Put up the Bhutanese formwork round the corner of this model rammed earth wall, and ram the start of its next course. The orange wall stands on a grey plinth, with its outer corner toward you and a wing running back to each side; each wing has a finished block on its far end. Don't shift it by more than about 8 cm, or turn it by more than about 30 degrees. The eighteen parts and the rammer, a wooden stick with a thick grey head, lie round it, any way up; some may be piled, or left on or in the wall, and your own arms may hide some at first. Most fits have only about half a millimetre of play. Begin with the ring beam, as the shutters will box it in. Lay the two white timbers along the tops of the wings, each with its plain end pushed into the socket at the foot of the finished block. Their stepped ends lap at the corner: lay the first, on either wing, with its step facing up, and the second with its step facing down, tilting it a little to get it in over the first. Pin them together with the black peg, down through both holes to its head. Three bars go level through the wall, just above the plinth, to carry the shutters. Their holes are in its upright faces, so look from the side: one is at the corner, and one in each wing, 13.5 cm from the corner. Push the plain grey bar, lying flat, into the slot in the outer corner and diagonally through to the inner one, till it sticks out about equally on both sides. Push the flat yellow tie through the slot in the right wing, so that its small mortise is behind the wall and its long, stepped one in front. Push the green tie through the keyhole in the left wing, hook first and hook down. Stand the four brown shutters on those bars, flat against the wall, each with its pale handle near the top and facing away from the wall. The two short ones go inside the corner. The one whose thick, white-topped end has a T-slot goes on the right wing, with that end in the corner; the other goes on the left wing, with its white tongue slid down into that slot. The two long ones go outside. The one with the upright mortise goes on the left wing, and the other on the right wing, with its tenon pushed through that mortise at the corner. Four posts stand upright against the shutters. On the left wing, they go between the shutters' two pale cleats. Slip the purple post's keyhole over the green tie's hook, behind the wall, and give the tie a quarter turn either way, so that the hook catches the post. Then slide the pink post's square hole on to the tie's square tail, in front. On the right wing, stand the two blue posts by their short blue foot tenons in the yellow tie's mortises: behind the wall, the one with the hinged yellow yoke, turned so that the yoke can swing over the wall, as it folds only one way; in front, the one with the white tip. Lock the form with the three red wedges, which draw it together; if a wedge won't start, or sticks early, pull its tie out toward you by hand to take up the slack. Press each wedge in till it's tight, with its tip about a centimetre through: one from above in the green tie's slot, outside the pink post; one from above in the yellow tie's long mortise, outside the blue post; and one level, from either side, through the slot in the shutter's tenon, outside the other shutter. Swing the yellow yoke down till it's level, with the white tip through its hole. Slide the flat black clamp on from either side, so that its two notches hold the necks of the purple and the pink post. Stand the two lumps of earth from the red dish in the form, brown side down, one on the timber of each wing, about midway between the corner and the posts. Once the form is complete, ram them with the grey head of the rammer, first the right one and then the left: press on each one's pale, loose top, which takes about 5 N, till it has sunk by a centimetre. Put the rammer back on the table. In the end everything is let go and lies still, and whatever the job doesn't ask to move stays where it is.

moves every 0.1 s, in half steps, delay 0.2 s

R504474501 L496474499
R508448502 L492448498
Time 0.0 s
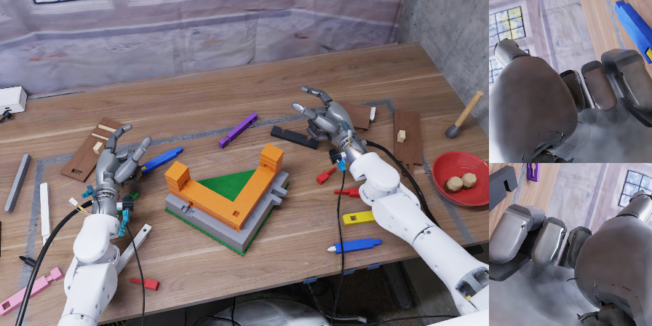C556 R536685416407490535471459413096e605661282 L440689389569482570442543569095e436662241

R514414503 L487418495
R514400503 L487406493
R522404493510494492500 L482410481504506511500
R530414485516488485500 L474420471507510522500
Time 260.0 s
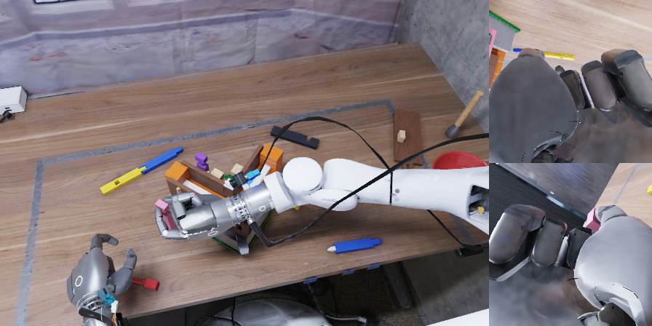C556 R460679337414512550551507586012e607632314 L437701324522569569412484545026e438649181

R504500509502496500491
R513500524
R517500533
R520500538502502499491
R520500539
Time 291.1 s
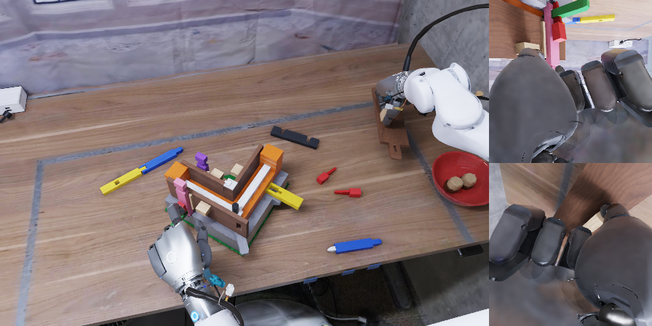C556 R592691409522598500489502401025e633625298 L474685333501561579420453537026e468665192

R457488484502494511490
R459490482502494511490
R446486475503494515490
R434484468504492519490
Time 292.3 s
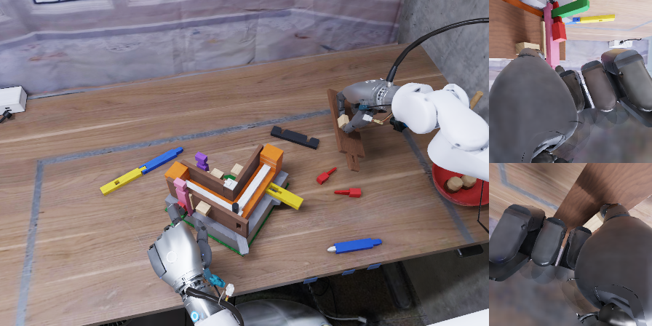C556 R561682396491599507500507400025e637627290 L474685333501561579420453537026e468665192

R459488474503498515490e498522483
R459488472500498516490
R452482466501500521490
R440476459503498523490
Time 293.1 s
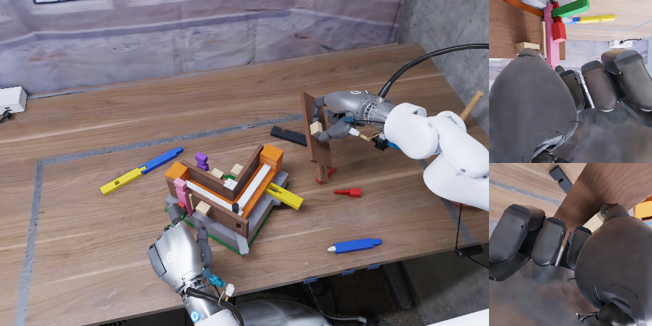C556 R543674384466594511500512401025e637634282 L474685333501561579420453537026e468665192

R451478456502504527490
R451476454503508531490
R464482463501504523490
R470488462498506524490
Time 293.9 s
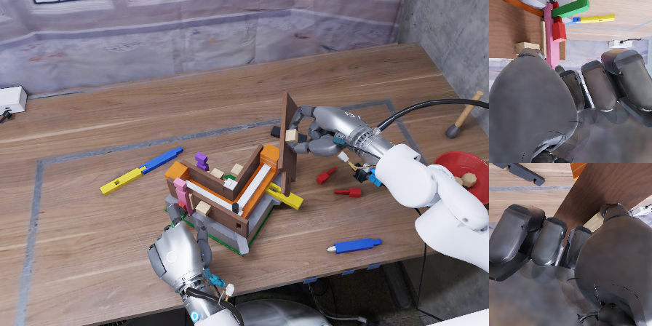C556 R527664370435573520485514402025e632649265 L474685333501561579420453537026e468665192

R495512468499520533490
R499530469497522532490
R504540474497524532490
R507568479494524527490
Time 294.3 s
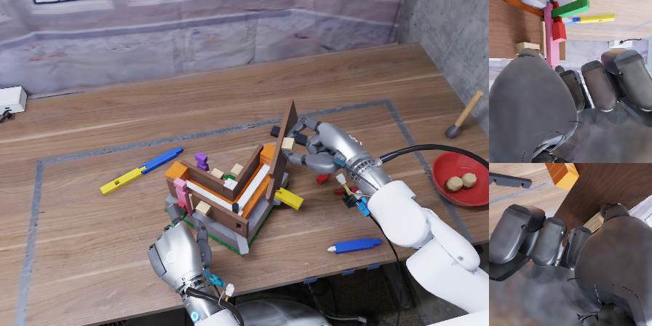C556 R525664364423556531468509406025e625658248 L474685333501561579420453537026e468665192

R504582482493524523490
R501568488494516515490
R492558492496508509490
R490550500499506506490
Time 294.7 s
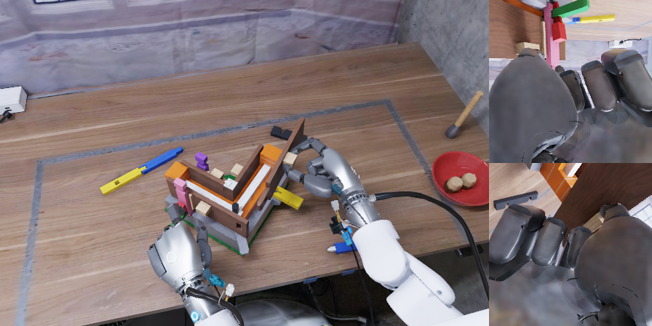C556 R526674361420542543452500412025e616662234 L474685333501561579420453537026e468665192

R486550499497506505490
R487538501497504503490
R492526500499502504490
R491520502
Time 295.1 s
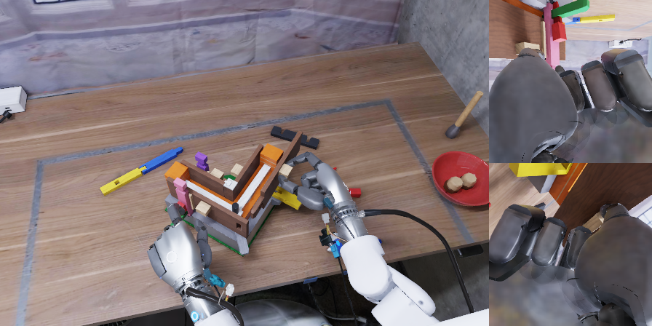C556 R524684361421540546448497414025e612663231 L474685333501561579420453537026e468665192

R490520500
R490516500
R491514502
R491514502500502500490
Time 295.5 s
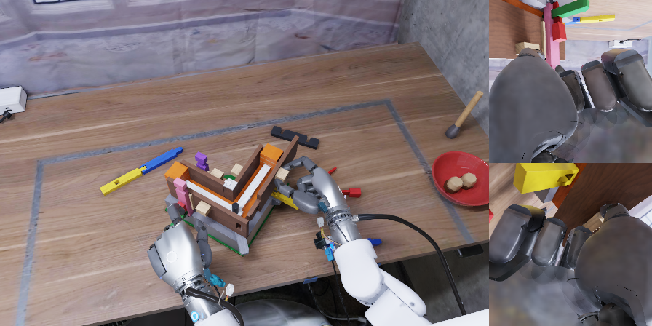C556 R523688361421539547448496415025e610664232 L474685333501561579420453537026e468665192

R491514502
R492512500
R496508499
R498504500
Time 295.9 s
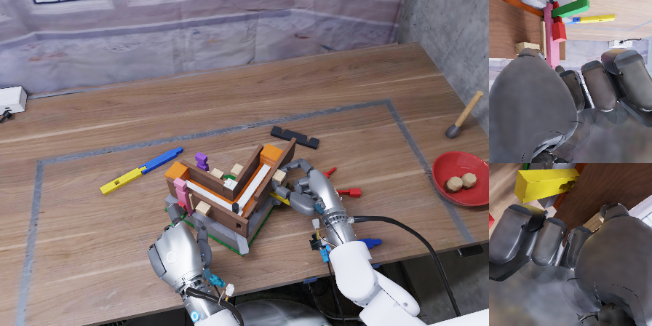C556 R522690362421539547447496415025e608665233 L474685333501561579420453537026e468665192

R498502500
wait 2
R494500492
R489500487
R490502489
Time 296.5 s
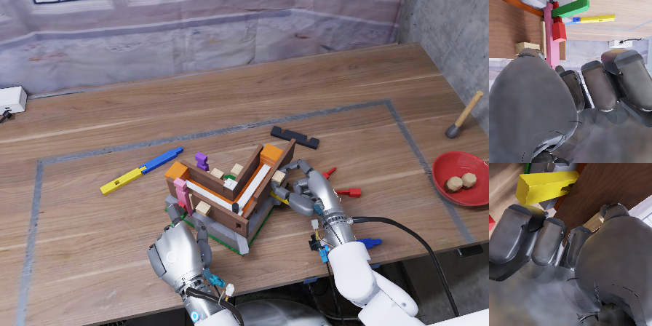C556 R521691361421539547447496415025e608665233 L474685333501561579420453537026e468665192

R492500490
R491500486
R491500486
R491500486
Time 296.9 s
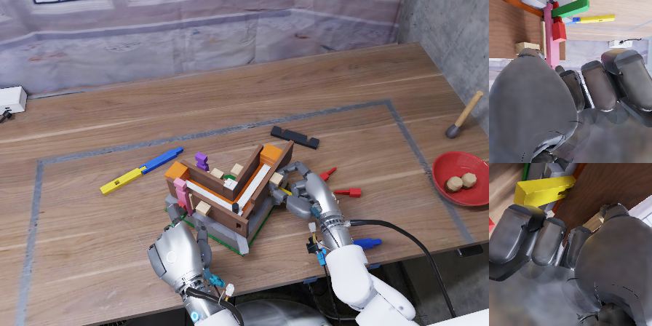C556 R520691360421539548447497415025e608665232 L474685333501561579420453537026e468665192

R491500486
R491500488
R492500490
R496502493
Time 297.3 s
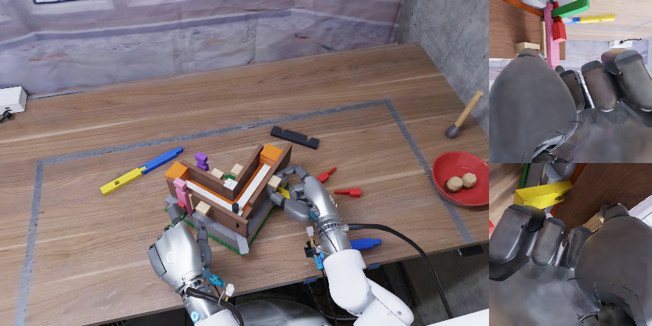C556 R519691358421539548447497415025e607665231 L474685333501561579420453537026e468665192

R497500495
R497500495
R497500497
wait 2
R493500488
R488500481
R489500485
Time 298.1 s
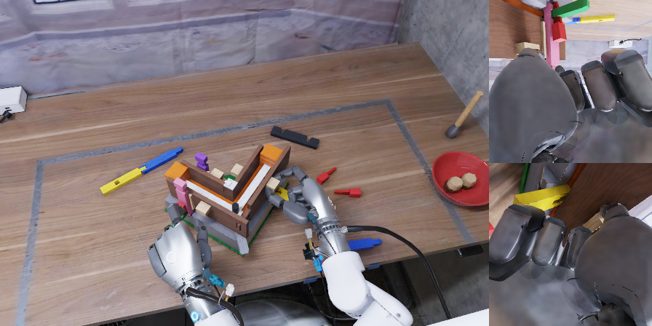C556 R518691357421539548447496415025e607665230 L474685333501561579420453537026e468665192

R491500488
R491500486
R489500485
R492500490
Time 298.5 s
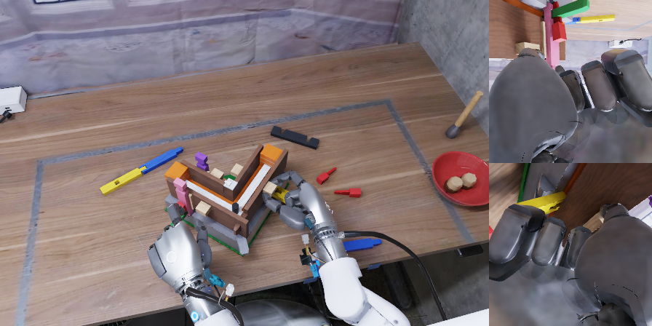C556 R516691354421539548447496415025e607665228 L474685333501561579420453537026e468665192

R494500490
R491500488
R491500488
R494500490
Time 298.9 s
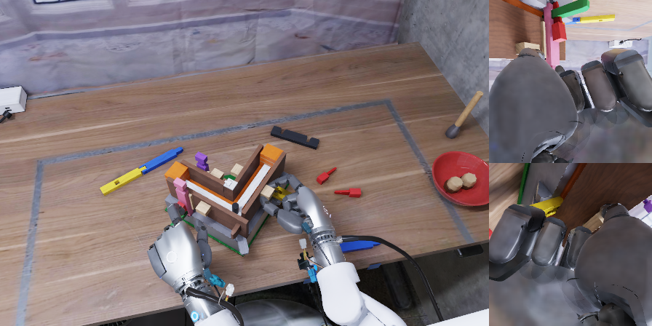C556 R515691351421539548447496415025e606664227 L474685333501561579420453537026e468665192

R495500495
hold
hold
hold
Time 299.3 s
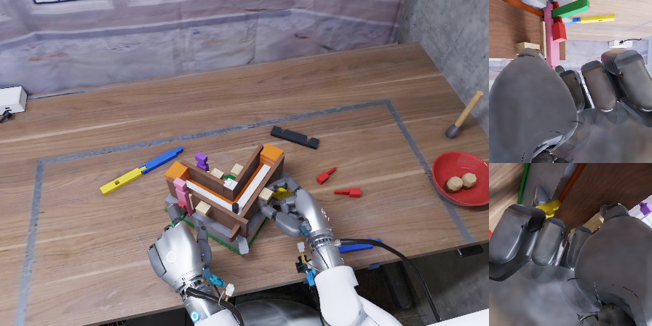C556 R514691350421539548447496415025e606664226 L474685333501561579420453537026e468665192

R498500500500500500514
R498500500500500500509
R498500500500500500506
hold
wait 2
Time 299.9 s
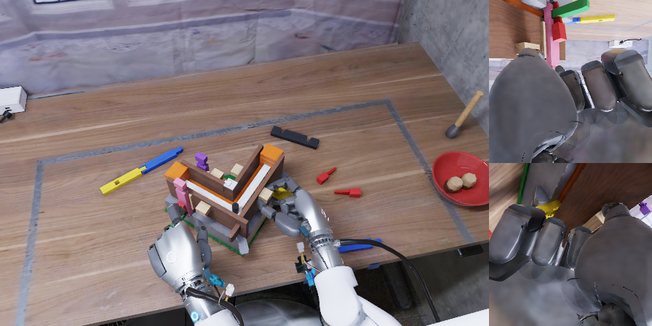C556 R514691350421539548447496415028e606664226 L474685333501561579420453537026e468665192

R502502499500500500511
R503502497500500500511
R510494494500500500506
R518484494
R527476490
